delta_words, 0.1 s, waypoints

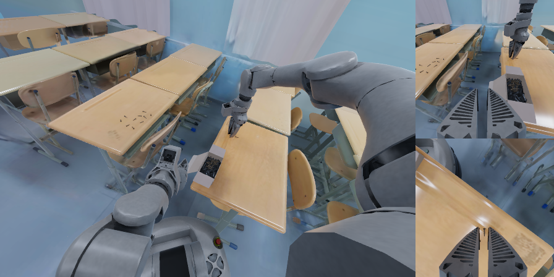R 236 596 623, 1 100 0, -24 0 97, 21. L -25 493 336, 14 60 79, 98 0 -18, 23. Base. Head -18 48. Camera 613, 12 72 68, 99 -17 0

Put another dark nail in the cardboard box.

R down 1 away 1 tipleft 1 open 1 L left 1 tipaway 0 open 1 B500500500 E505497
